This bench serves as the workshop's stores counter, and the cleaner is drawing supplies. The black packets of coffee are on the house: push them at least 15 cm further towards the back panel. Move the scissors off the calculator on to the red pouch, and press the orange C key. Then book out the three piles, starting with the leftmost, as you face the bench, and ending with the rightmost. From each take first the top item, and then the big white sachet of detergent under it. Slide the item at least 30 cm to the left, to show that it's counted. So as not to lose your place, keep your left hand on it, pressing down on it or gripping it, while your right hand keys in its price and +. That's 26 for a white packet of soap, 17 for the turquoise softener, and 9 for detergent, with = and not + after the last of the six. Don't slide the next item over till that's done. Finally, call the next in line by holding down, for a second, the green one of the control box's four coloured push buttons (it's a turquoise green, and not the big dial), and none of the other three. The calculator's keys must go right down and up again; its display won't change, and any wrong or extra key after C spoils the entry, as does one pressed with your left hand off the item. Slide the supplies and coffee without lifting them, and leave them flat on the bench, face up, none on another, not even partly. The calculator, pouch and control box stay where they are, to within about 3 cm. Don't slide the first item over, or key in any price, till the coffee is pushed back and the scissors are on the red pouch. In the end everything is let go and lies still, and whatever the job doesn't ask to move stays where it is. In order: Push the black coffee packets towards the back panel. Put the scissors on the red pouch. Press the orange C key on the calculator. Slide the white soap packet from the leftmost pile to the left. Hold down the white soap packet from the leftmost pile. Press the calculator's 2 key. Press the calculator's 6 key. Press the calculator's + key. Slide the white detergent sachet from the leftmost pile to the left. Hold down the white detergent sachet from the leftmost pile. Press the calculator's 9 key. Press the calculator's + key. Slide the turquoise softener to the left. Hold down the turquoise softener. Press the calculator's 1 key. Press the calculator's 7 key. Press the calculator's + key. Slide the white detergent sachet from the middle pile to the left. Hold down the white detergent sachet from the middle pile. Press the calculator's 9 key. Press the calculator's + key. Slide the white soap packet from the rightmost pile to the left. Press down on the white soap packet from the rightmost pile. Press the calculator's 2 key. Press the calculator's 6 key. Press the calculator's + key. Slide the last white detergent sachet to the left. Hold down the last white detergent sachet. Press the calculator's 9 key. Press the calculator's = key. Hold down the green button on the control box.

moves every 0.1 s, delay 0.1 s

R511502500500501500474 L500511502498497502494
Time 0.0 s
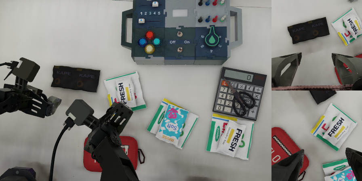C581 R453669243479593529564490577067 L407672258516597518408509538068

R522504501500501500474 L501523503495494503494
R531504504500502500486 L501532505493492504500
R535502506500503501500 L503536506493491505500
R533503506500503500500 L504532507494492505500
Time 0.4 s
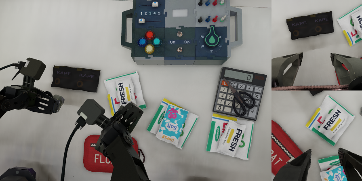C581 R462672243481594528564490577043 L406681258511599510405507529063

R534504506500504500500 L504531507494493505500
R535504505500504501500 L503530507494493505500
R537505506500504501500 L503530507494492505500
R538505506500504501500 L503524506497495503500
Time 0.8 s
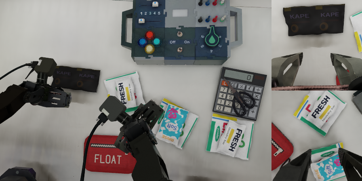C581 R475675244483595528566490575043 L406694258503600501402503518063

R539506505499504500500 L503518504498498502500
R538505506499504500500 L503513505500499501500
R538508505499504500500 L503507506
R538511504498504500500 L504501508
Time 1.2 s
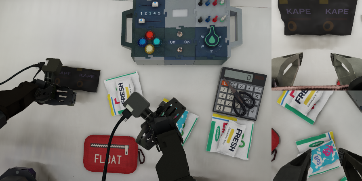C581 R489678246485595527568490573043 L406702258500600497401500514063

R538512504498504500500 L505498509
R524508502498504500500 L504497507
R525508502498504500500 L503497505
R529508503498503501500 L503496505
